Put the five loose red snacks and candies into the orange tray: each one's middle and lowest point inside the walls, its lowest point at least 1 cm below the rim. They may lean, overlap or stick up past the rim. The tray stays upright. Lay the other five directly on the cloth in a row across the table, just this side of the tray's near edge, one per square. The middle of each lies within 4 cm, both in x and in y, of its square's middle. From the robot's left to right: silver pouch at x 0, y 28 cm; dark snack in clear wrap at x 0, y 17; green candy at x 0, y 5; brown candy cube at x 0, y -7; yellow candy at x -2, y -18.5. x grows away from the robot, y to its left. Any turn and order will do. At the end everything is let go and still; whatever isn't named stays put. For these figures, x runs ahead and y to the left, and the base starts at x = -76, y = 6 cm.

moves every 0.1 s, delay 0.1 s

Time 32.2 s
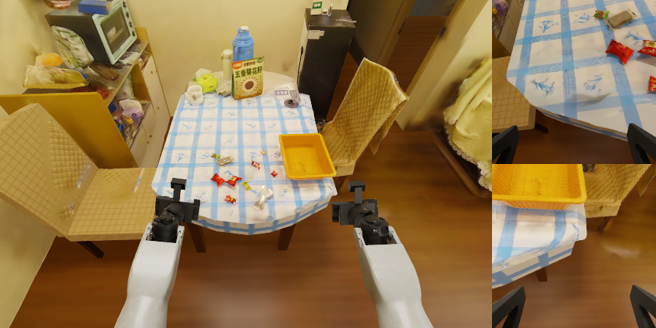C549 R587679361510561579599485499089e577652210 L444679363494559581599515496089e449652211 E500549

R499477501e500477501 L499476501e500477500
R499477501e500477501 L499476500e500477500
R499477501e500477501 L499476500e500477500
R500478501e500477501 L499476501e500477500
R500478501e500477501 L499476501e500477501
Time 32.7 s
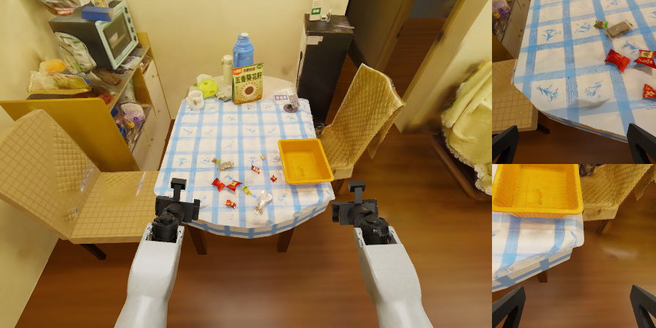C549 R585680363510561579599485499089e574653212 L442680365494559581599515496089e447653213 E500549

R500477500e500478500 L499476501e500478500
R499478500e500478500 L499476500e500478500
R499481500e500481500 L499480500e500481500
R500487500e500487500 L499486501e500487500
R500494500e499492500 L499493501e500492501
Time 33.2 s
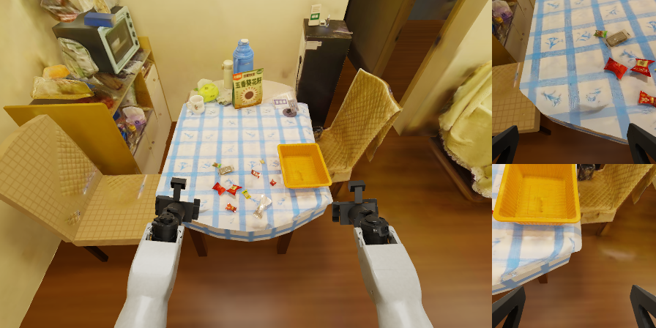C549 R585678363511561579599485498089e572652212 L442678367496559581599515494089e445652214 E500549

R500498500e499495501 L499496500e500495500
Re500498501 L498498500e500498500
Re500499501 L498498501e500499500
L500498501
hold
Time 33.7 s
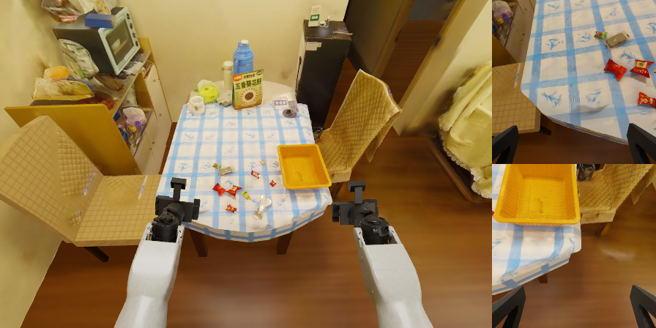C549 R585679363511561579599485498089e572652212 L442678367496559581599515494089e445652215 E500549

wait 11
B505498501
B509496501
B514494500
B517492500
B518491500
B518491500
B518491500
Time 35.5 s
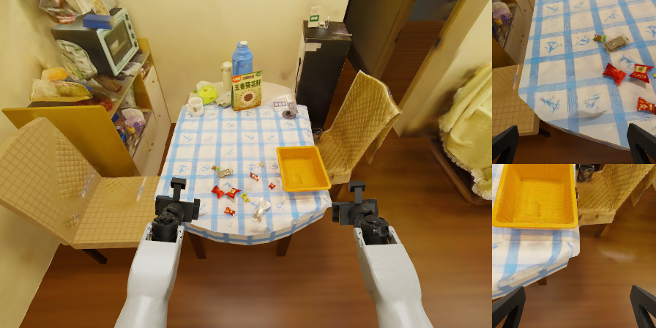C549 R587680363510561579599485499089e575652212 L444679367495559581599515495089e448652214 E500549

B518491500
B518491500
B519491500
B519492500
B519492500
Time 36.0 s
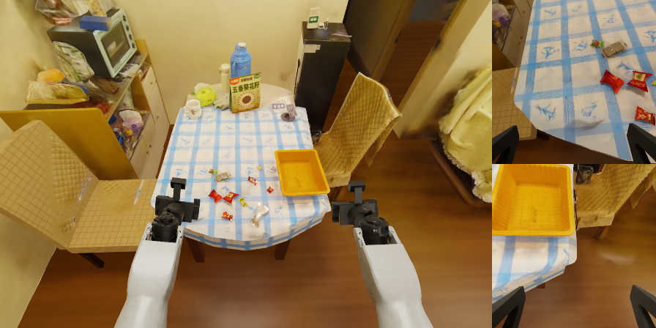C549 R590680363510561579599485499089e579653212 L448679367495559581599515495089e452653214 E500549

B518492500
B518491500
B518491500
B518491500
B518491500
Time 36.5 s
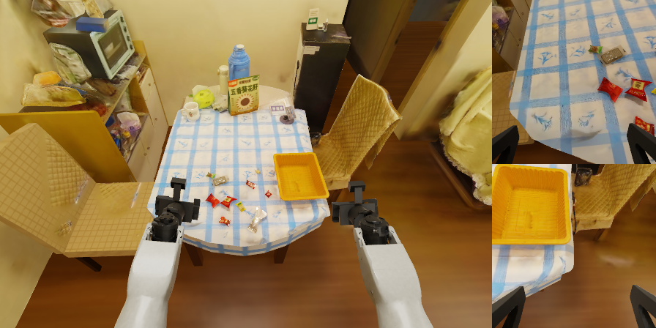C549 R590679363510561579599485499089e578652212 L447678367495559581599515495089e451652214 E500549

B518491500
B518491500
B519491500
B519491500
B519491500
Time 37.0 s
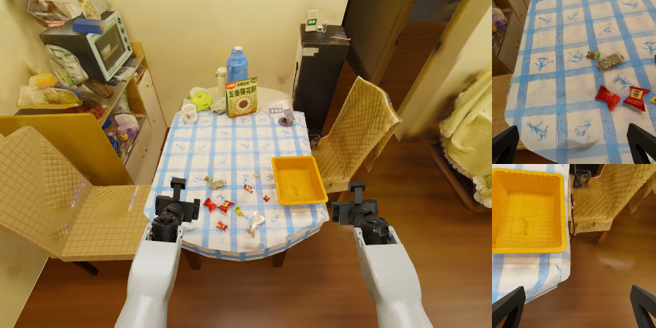C549 R585680365510561579599485499089e574652213 L442679368495559581599515496089e447652215 E500549

B519491500
B518491500
B518491500
B518491500
B518491500
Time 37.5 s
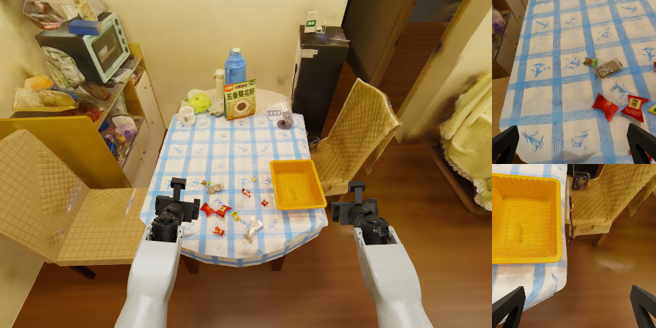C549 R585681362510561579599485499089e574654211 L443680365495559581599515495089e447654213 E500549

B518491500
B518491500
B518491500
B518491500
B519491500
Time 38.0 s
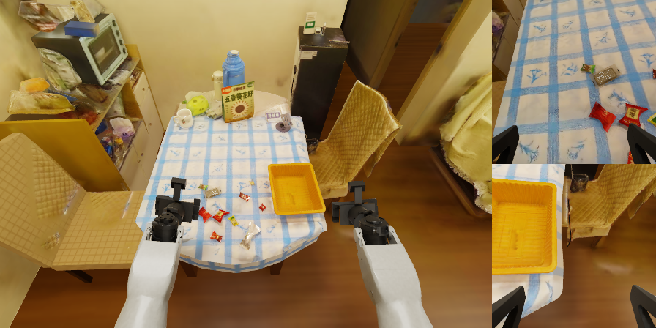C549 R588679363510561579599485499089e576651212 L445678366495559581599515496089e449651213 E500549

B519492500
B519492500
B519491500
B518491500
B518491500
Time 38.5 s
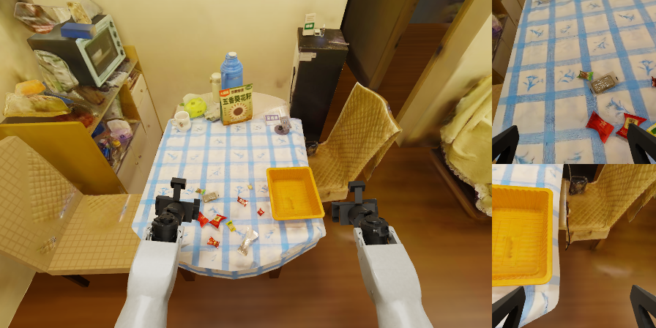C549 R589676359511561579599485498089e577648208 L447675363495559581599515495089e450648211 E500549

B518491500
B518491500
B518491500
B518491500
B518491500
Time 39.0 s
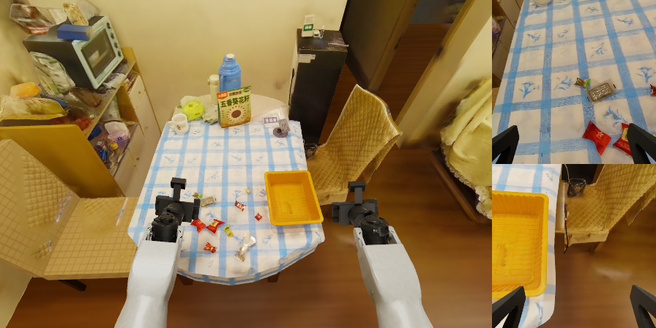C549 R588681364511561579599485498089e575654213 L445680368495559581599515495089e448654215 E500549

B519491500
B519491500
B519491500
B518491500
B518491500
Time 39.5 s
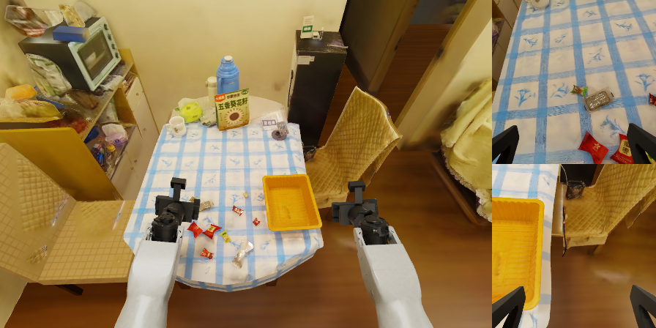C549 R588679363510561579599485499089e577652212 L445678367495559581599515495089e449652214 E500549

R500498501 B518491500
B518492500
B518492500
B518491500
B518491500
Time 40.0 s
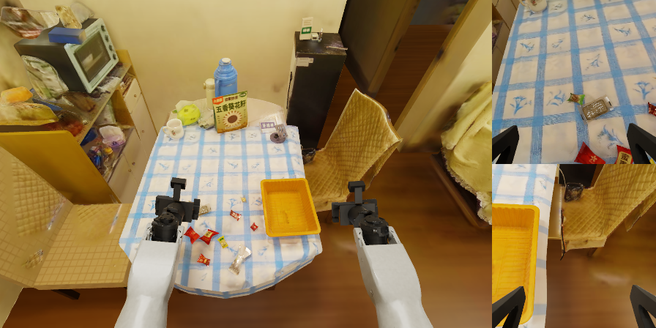C549 R589681364510561579599485499089e579654213 L446680366494559581599515496089e452654214 E500549

B519491500
B519491500
B519491500
B519491500
B518491500
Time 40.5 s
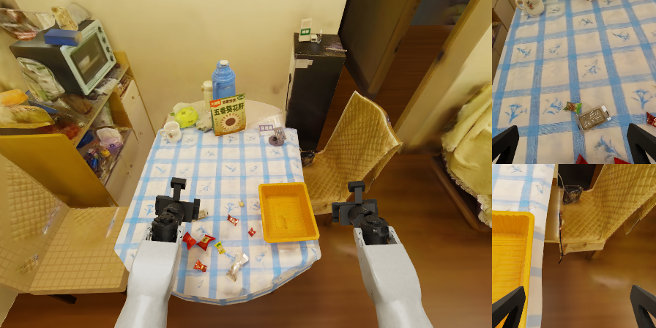C548 R589677366509561579599485500089e579649215 L446676368494559581599515496089e452649216 E500549

B518491500
B518491500
B518491500
B518491500
B518491500
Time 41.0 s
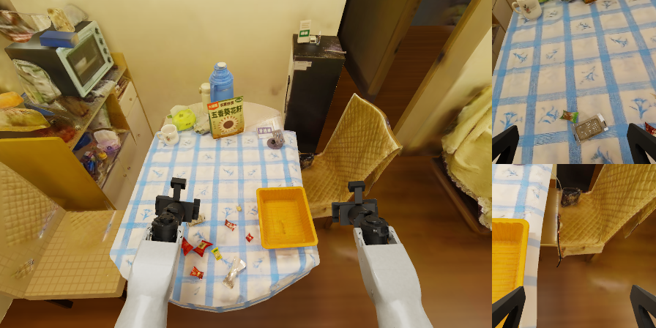C549 R591680366509561579599485500089e581653215 L448679368494559581599515496089e454653215 E500549

B518491500
B519491500
B519491500
B519491500
B518491500
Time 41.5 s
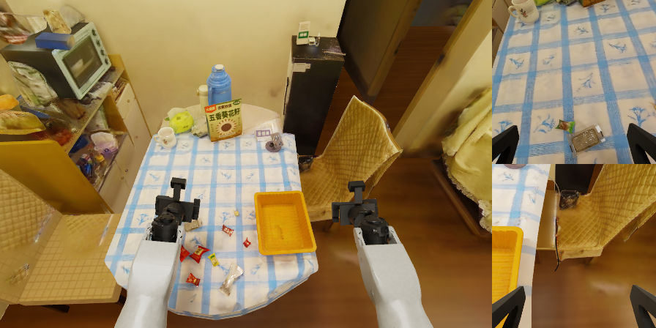C549 R587681364511561579599485497089e574654213 L444680369496559581599515494089e447654216 E500549

B518492500
B518492500
B518492500
B518491500
B518491500
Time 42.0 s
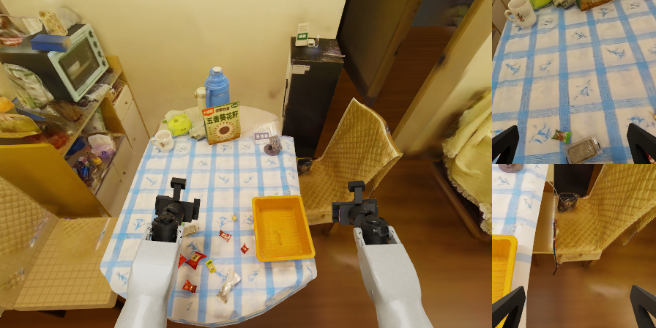C549 R593678367510561579599485498089e581651216 L450677371495559581599515495089e454650218 E500549

B518491500
B519491500
B519491500
B519491500
B519491500
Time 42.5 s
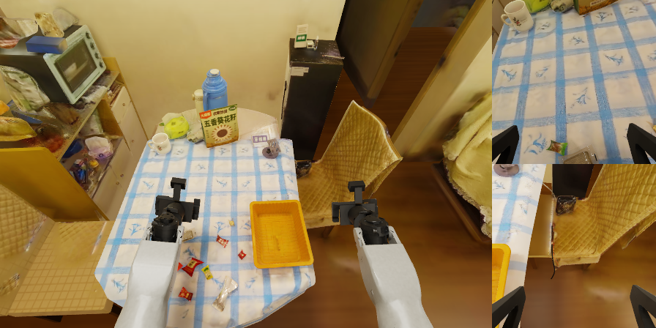C549 R592680360510561579599485499089e580652209 L449679363495559581599515495089e453652211 E500549

B518491500
B518491500
B518491500
B518491500
B518491500
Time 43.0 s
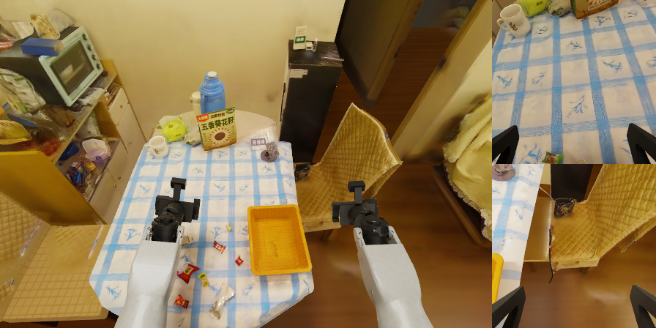C550 R588683360510561579599485498089e576656209 L445682363495559581599515495089e449655211 E500549

B518491500
B518491500
B519491500
B519491500
B519491500
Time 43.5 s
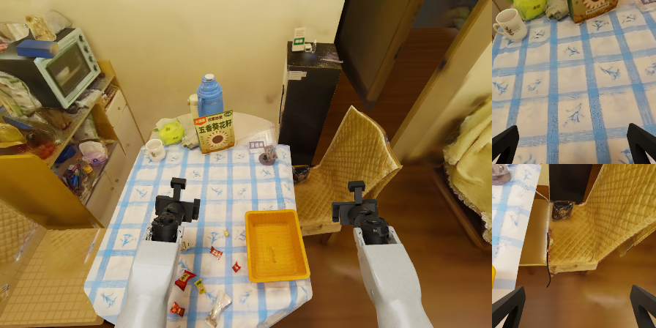C549 R586684364510561579599485499089e575657212 L443683366494559581599515496089e448657213 E500549

B518491500
B518491500
B518491500
B518492500
B518492500
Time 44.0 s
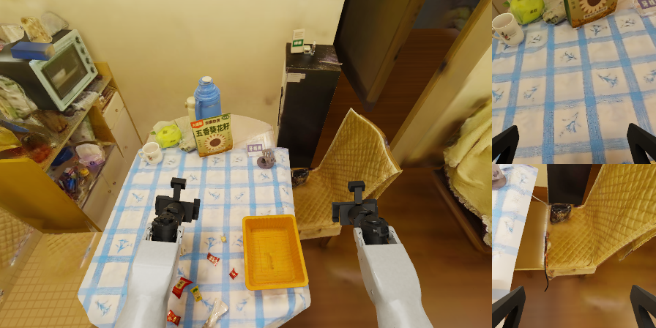C549 R589680365510561579599485499089e579652214 L446679368494559581599515496089e452652215 E500549

B518492500
B518491500
B519491500
B519491500
B519491500
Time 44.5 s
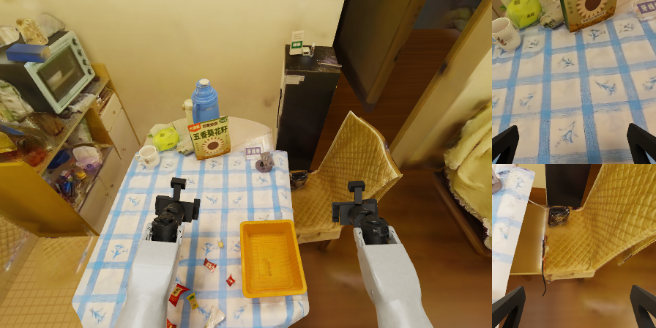C549 R592679363511561579599485498089e579651212 L449678367496559581599515494089e452651215 E500549

B519491500
B518491500
B518491500
B518491500
B518491500
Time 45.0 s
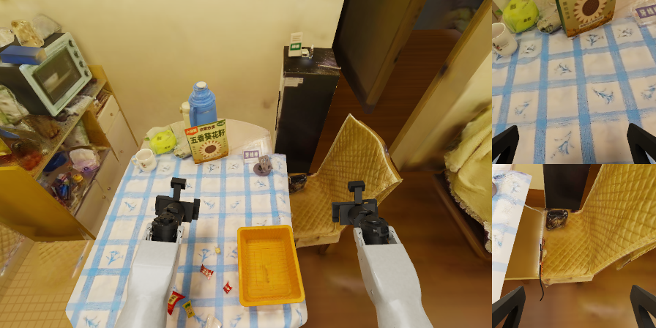C548 R585677365510561579599485499089e574650214 L442676368495559581599515496089e447650215 E500549

B518491500
B514493500
B509495500
B505497500
hold
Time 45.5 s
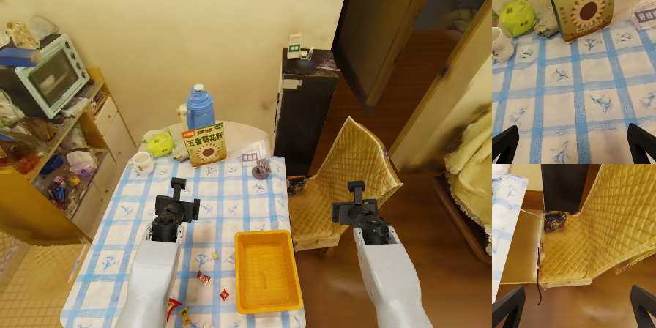C549 R589681363510561579599485499089e578653211 L446680366495559581599515496089e451653213 E500550

hold
hold
hold
E500601
E500601
E500559
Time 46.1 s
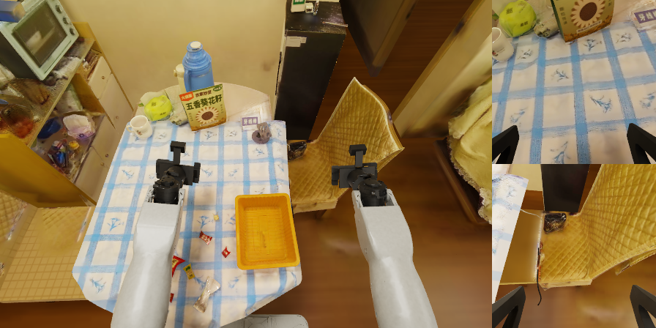C557 R589677362511561579599485498089e576650211 L446676367496559581599515495089e449650214 E500558

E500511
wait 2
Le499499500
L502497502501501501500e497498501
L505494504501503502500e495498502
L509492506502505503500e492498503
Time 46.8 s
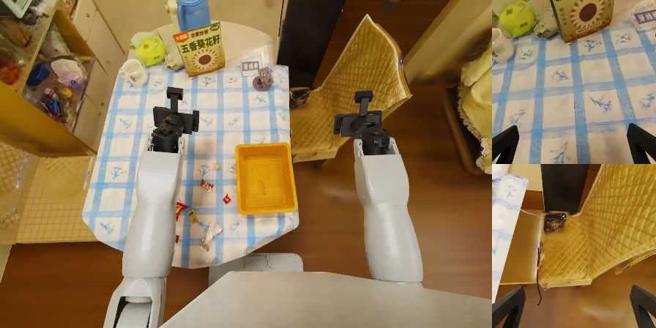C569 R589676364510561579599485499089e578648213 L447675367495558581599515495089e450648214 E500569

L510490508503507504500e488497504
L512487510504508505500e484496506
L513486511504509506500e482496508
L517485511504511507500e480495509
L518485510504512508500e478494509
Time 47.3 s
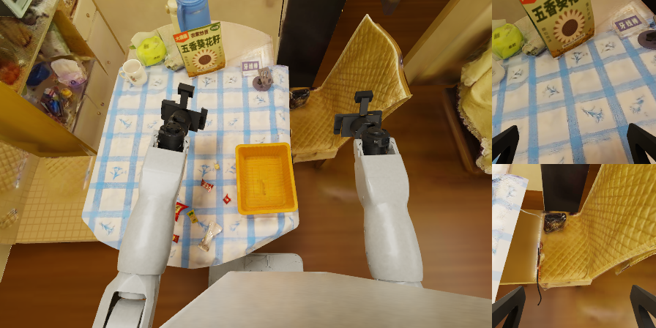C569 R589676364510561579599485499089e578648213 L455671370503554584596523483089e445647216 E500569

L520486509505513509500e476493510
L521487508505515509500e474492510
L522490505504516510500e473491511
L522492503504516511500e471490511
L522494500504517511500e470488511
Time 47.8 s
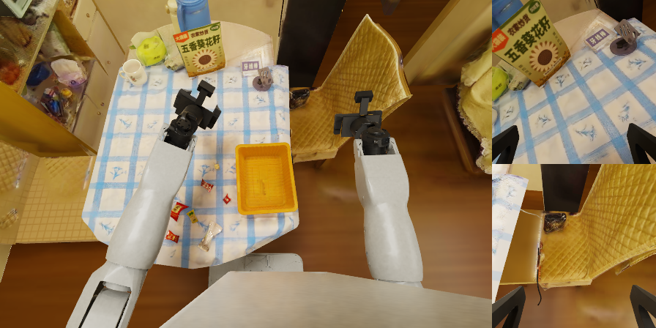C569 R589676364510561579599485499089e578648213 L470666373519549585582540459089e433644221 E500569

L522498497503518512500e469487511
L518502494502518513500e467486511
L516506490502518514500e466484511
L513509487502519514500e466483511
L509514483500519514500e466481510
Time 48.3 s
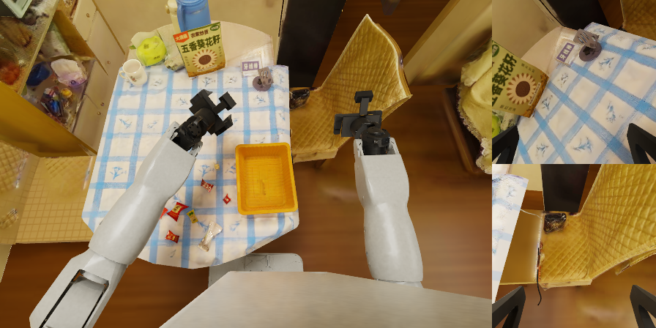C569 R589676364510561579599485499089e578648213 L483670367537552577554556437089e418638226 E500569

L504518480499519515500e466480510
L499521478499519516500e466478510
L494524476498519516500e466477509
L488526473497518516500e467476508
L481527471497518517500e467474506
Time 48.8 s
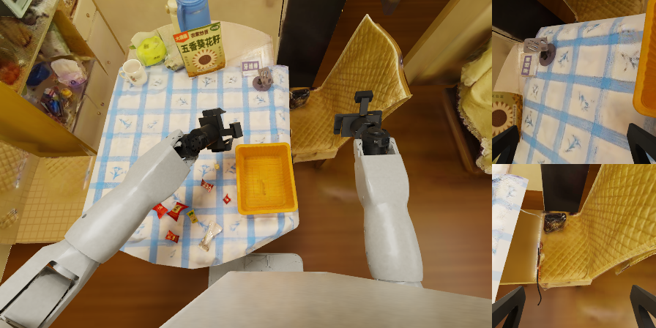C569 R589676364510561579599485499089e578648213 L486682355546563562518562424089e404630229 E500569

L475529468496517517500e468473505
L469529467495516517500e469473504
L463528467494516516500e470472503
L459526467494515516500e472472503
L454525467493514517500e473471502
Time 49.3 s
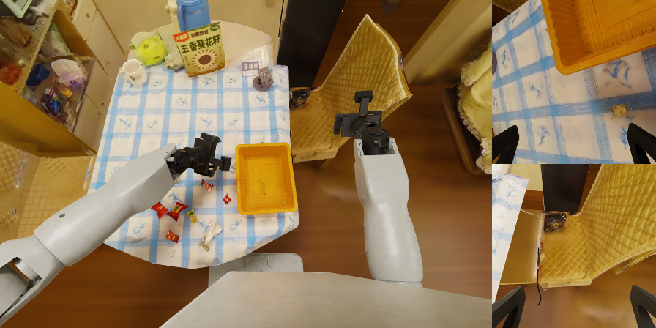C569 R589676364510561579599485499089e578648213 L474700334542582539473552419089e389618231 E500569

L451523466493513516500e475472501
L449520467493513515500e476472499
L446518467493512515500e477472499
L446515468493510515500e479473498
L447512470493509514500e481474497
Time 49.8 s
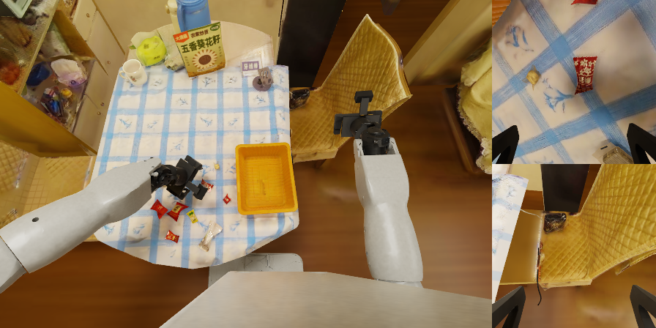C569 R589676364510561579599485499089e578648213 L451712314525595518444530423089e378606231 E500569

L449508472493509512500e483475497
L451506474494508511500e484477497
L453504476495506511500e486478496
L457502478495505510500e488480496
L463500481495505508500e490483497
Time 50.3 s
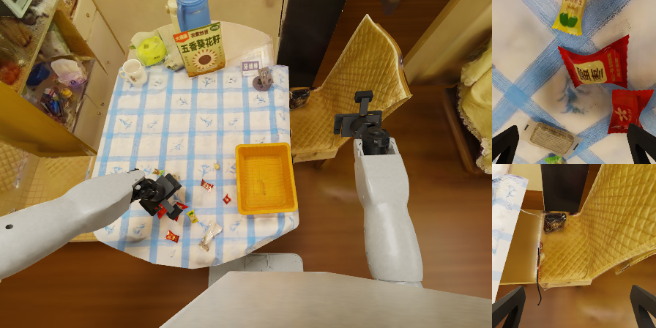C569 R589676364510561579599485499089e578648213 L431717301510599506431511429089e372597229 E500569

L469499485496504507500e492485498
L475498489497503505500e494488498
L481497492498502504500e495490498
L487498495498501503500e497493499
L493497499e498496500
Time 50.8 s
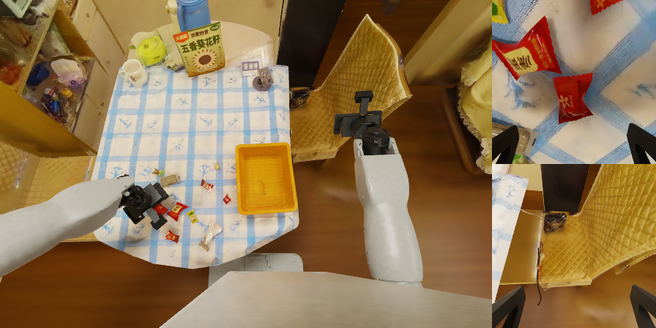C569 R589676364510561579599485499089e578648213 L419717294500600499426499433089e369592228 E500569

L497497501
L498498501
L498498500
L499498500
L499498500
L498498500
L498498501
L499498501
hold
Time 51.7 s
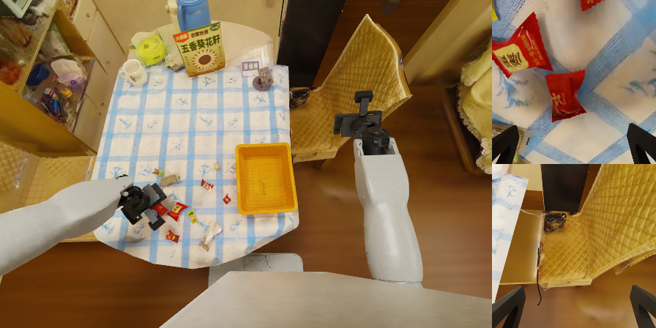C569 R589676364510561579599485499089e578648213 L418717294500600498426499433089e369592228 E500569

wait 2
L503508502501496500478
L505518504501493500478
L506526503500491499490
L511527501500491498500
L507526498500494499500
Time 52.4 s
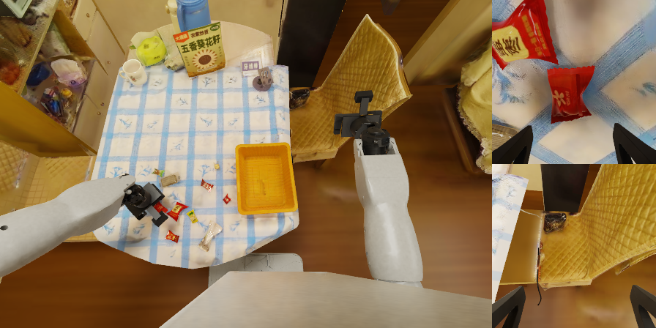C569 R589676364510561579599485499089e578648213 L418724297499600500433499426067e372597230 E500569

L504524496
L504518497
L504512498
L504507498
L504503498
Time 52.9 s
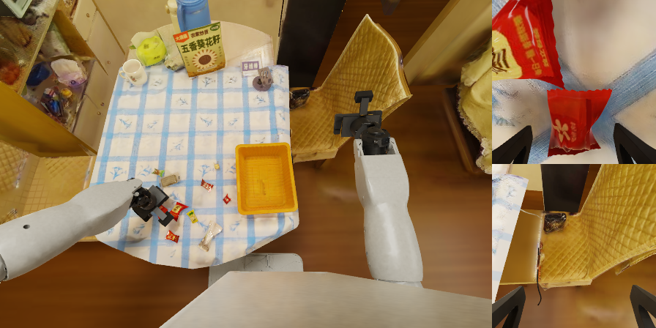C569 R590676364510561579599485499089e578648213 L418732297499600500435500424067e375602231 E500569

L503501497
L503501497
L503501498
L503501498
L503500498
L502500498
hold
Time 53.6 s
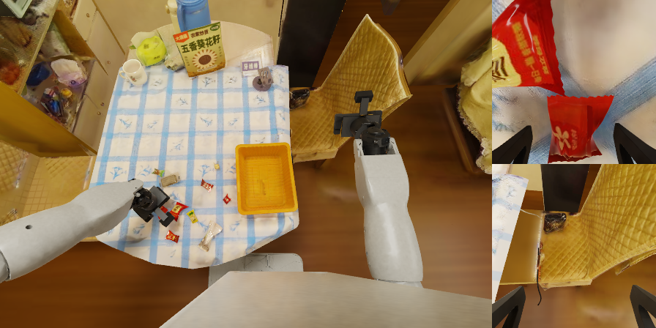C569 R590676364510561579599485499089e578648213 L419732296500600500435500424067e376603231 E500569

hold
hold
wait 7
L500498500500500500460
L500498500500500500460
L500499500500500500460
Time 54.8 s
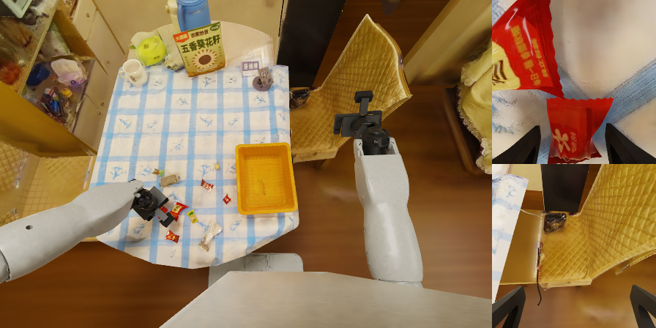C569 R590676364510561579599485499089e578648213 L419732296500600500435500424045e376603230 E500569

L499499500500500500465
L500499500500500500465
L500498500500500500465
L500486500
L500474500
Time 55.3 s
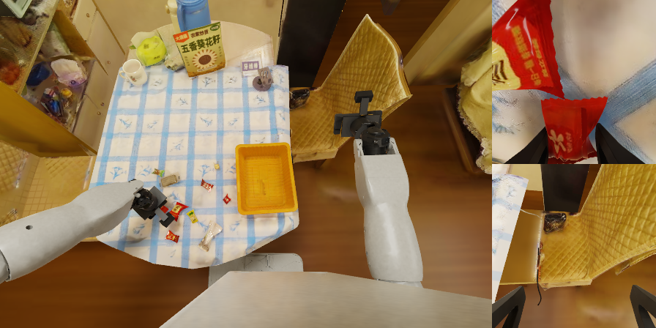C569 R590676364510561579599485499089e578648213 L419732296500600500435500424037e375602230 E500569

L504456503500499501490
L505445508500497501490
L527451518501496500490
L546461529502496500490
L566479534502497499490
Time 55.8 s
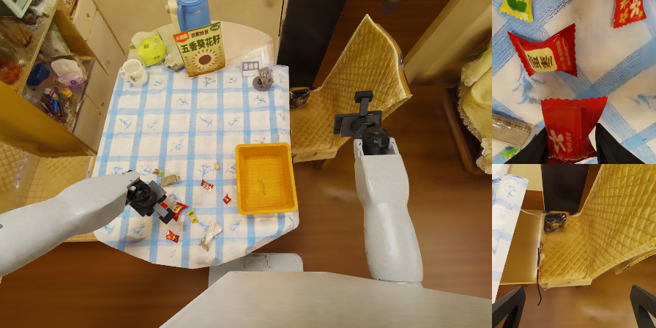C569 R589676364510561579599485499089e578648213 L427712299497600498439497421037e373597231 E500569

L575491533501498498490
L552497522
L548497522501499498490
L524497515
L536497522501497501490
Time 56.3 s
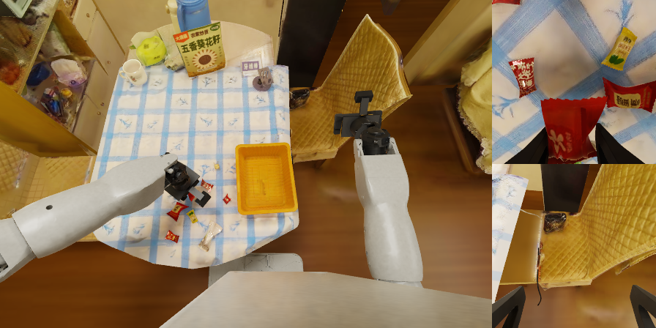C569 R589676364510561579599485499089e578648213 L452711308500600498441499420037e383608240 E500569

L531496517
L546496523501498499490
L535496517
L541497521501498499490
L530497516
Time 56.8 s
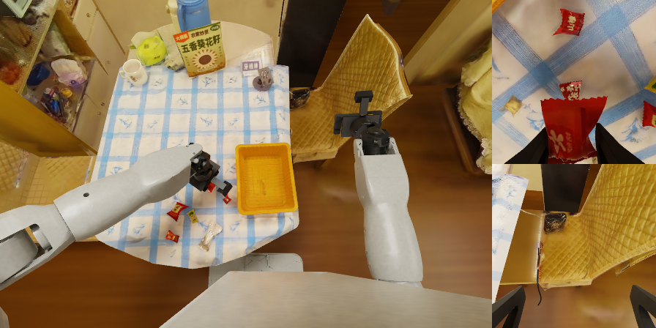C569 R590676364510561579599485499089e578648213 L470711316500600499444499417037e395617249 E500569

L540497521501498500490
L532496516
L542495522500498500490
L533495516
L541496522501498500490
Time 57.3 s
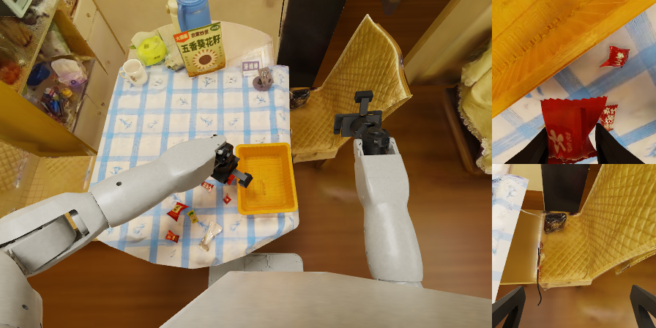C569 R589676364510561579599485499089e578648213 L486711323499600498446498416037e408622257 E500569

L533496516
L541497520501498499490
L533496515
L535508518500498500490
L525507512
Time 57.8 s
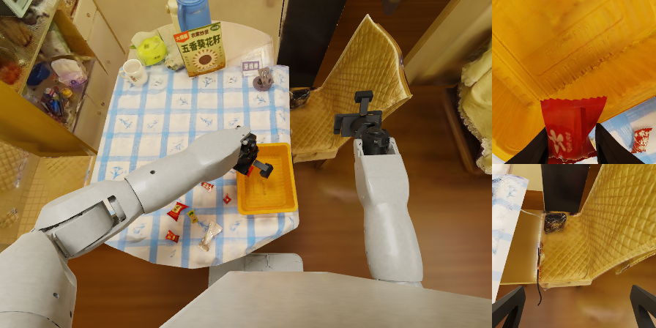C569 R589676364510561579599485499089e578648213 L501712330500600499448499415037e421626263 E500569

L529515515500498500490
L523509511
L515519509500497500490
L510527505500497500490
L501531503500497501490
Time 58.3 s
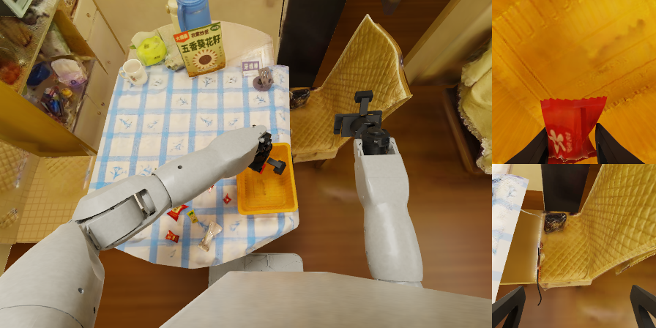C569 R589676364510561579599485499089e578648213 L511722336500600500452500412037e435630266 E500569

L501524500
L502516497
L503509498
L501503500
hold
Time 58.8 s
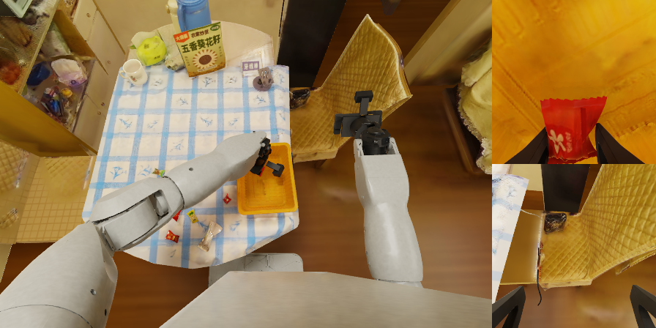C569 R589676364510561579599485499089e578648213 L511730335499600499453499412037e440631266 E500569

hold
L501498501
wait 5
L500499501500500500514
L500499500500500500514
L500486500500501500513
L499474500500502500500
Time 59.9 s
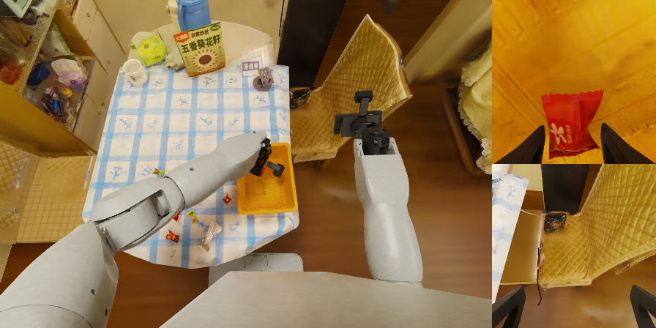C569 R589676364510561579599485499089e578648213 L512729335500600499452499412049e438630266 E500569

L487459502500510500500
L473451506501516500500
L449459511502518501500
L454478512502510502500
L445487508501510502500
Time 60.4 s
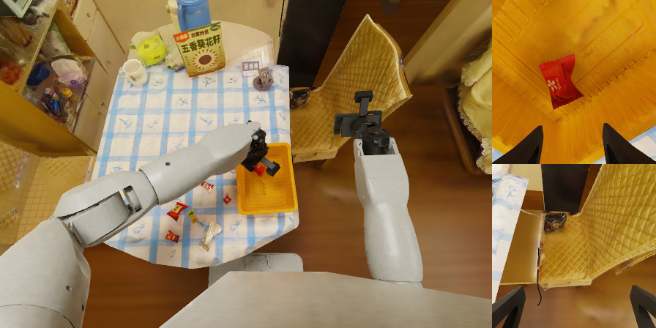C569 R589676364510561579599485499089e578648213 L504712336502600500434501425049e426625268 E500569

L465492502500509501500
L458497500499513501500
L443503505500517501500
L441508507500519501500
L442513508501518503500
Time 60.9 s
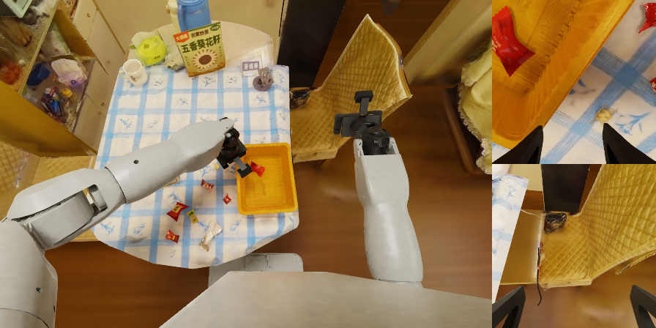C569 R590676364510561579599485499089e578648213 L485712336502600498417501444049e412619267 E500569

L465514506501513502500
L485515502500509501500
L499509500499505499500
L501502501
L500497502
